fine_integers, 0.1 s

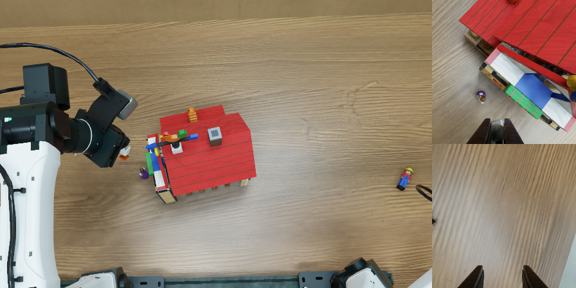R 102 -448 173, 13 -40 -91, -95 -32 0, 25. L 284 209 240, 25 -41 -88, -61 -77 19, 9. Camera 34 36 906, 34 -1 -94, -3 -100 0
10180,-44757,17257,23162,-16550,5052,2545,28398,20881,24016,26292,-8543,5321,850

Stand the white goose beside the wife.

10182,-44759,17252,23161,-16552,5053,2534,23765,21934,22661,23613,-7991,7459,0
